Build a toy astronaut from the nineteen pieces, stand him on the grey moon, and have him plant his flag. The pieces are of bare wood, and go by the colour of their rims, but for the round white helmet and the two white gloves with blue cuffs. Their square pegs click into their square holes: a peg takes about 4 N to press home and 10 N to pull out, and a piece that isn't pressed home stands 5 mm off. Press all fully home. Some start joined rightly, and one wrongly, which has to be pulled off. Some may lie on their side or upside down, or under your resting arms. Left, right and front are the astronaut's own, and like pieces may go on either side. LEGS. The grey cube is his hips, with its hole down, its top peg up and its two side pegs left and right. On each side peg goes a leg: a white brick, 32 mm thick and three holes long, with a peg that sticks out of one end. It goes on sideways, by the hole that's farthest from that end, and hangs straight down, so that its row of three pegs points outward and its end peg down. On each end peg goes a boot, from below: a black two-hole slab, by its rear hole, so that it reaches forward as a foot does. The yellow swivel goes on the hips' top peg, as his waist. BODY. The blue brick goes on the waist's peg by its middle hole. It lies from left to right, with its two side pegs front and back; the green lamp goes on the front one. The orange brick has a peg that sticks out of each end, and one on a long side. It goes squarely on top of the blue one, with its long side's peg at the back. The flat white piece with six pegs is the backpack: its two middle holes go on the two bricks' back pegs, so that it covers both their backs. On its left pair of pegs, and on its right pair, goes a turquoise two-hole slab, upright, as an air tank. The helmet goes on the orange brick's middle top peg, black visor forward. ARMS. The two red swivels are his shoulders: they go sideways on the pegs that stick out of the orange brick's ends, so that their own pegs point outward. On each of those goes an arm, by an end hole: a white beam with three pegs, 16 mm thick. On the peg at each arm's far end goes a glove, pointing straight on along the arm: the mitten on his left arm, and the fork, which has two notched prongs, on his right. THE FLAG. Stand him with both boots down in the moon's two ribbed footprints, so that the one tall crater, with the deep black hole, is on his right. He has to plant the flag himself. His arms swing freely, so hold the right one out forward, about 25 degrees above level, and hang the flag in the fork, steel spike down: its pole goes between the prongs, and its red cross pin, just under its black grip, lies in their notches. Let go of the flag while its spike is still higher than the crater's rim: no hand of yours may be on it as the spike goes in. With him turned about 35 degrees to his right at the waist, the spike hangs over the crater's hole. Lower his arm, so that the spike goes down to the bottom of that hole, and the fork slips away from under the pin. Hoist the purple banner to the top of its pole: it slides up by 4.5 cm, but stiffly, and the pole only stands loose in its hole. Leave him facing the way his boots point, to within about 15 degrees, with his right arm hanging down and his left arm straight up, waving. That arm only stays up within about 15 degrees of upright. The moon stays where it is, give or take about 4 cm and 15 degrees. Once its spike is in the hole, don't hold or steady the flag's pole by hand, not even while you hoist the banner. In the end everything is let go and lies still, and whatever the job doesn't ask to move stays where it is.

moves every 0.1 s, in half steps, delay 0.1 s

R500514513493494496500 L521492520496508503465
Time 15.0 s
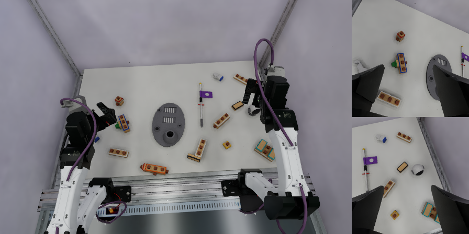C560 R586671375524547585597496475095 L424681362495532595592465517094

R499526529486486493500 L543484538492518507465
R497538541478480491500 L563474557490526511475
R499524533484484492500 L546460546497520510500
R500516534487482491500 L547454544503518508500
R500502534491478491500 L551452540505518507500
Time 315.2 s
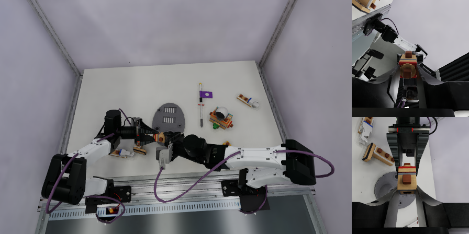C560 R486696341417530547507422562031 L480698343598517509508423563031

R501498503500500500470
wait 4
R519510507501506494490 L490508515500492504490
R538522518500514487490 L481514528499486506490
R552530522501518480490 L475520539498480508490
R564538529503524477490 L473524549496474512490
R571540532502528474490 L470526554494470511490
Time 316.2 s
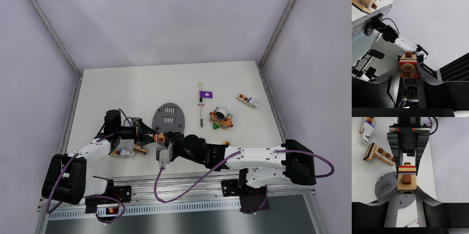C560 R487697342418531548507422562031 L479699344598518511507423563031

R561542525503524477490 L482520540496476512490
R544536516501514480490 L493514526499486511490
R533526510499506484490 L496510521499492511490
R523522507500502491490 L498508517500496504490
R517516506503500499490 L500504518498496499490
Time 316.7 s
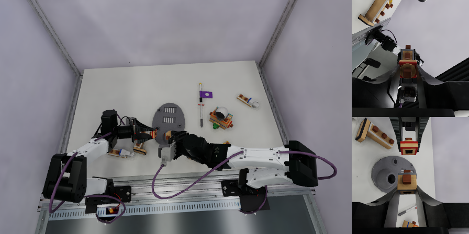C560 R494700345427539556504421561031 L476702349595523520505424565031

R511510501503504504490 L500498518499492497490
R509510496503506504490 L497492514502488496490
R506502497502508501490 L496490512504488502490
R509498500501508498490 L494490511503488506490
R491492491500498504490 L503482504507498504490
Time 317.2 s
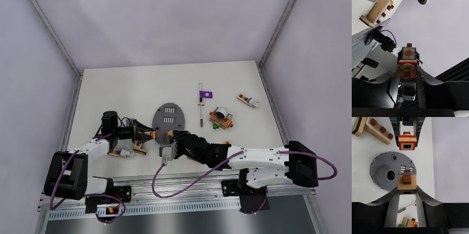C560 R496702346429539558504420560031 L476704349595523521503426567031

R480486487497492510490 L508480493507506499490
R468478483498486517490 L514478489506512497490
R462474482499484520490 L515474488505514494490
R463468481498484521490 L512474486505516494490
R469470482499486520490 L508474488505514494490
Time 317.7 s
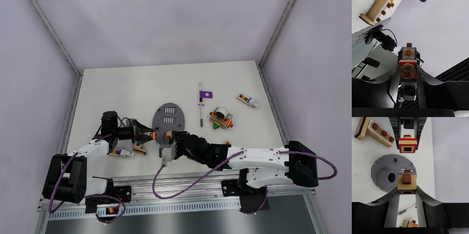C560 R494701345426538556505420560031 L476703347596522519504425566031

R476472481498486517490 L505474491507514495490
R479470480500486518490 L503476490505514494490
R481468479500488518490 L502476492505514494490
R483466480500488518490 L502478492505512496490
R487472482501490516490 L502482496504510497490
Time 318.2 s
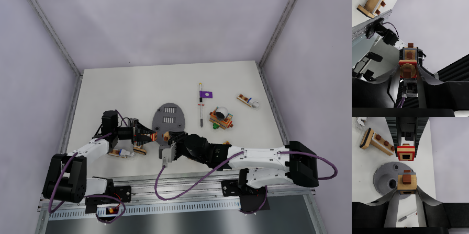C560 R491699343421535551505421561031 L477701345597519512507424564031

R489478486500492513490 L503484499504506497490
R490482488501494512490 L503484504
R492486489500496509490 L503486504
R494486490500496509490 L503486504
R494488490500496509490 L503486504
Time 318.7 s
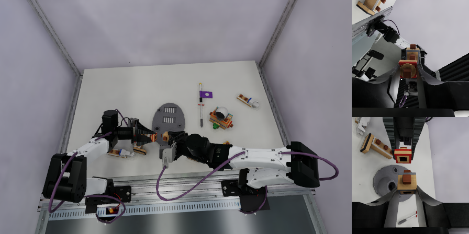C560 R491697342419533550506421561031 L477701344598518510508423564031

R496488491501496507490 L502486505
R497494494 L502488505
R500502496 L501494503
R501510498
R503512499 L501504498
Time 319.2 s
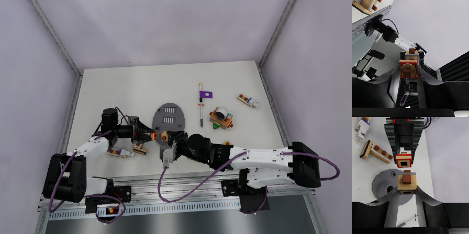C560 R489694341417528548508421561031 L477698345598517510508422562031

R503510499
R503508499
R500506500
R500506500
hold
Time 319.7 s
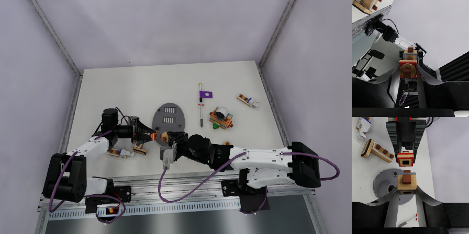C560 R490695341417529548508421561031 L477699345598517510508422562031

hold
L495510513511492510490
L492518528522486518490
L486526540533480528490
L481528551542476537490
L472532553545476544490
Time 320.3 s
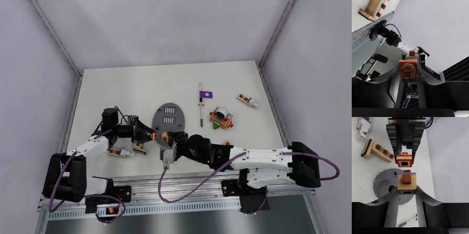C560 R490695341417529548508421561031 L476701347596522514511419558031

L467534551546478546490
L462534548547480549490
L456536545545482552490
L453536543542486553490
L451534542541488555490
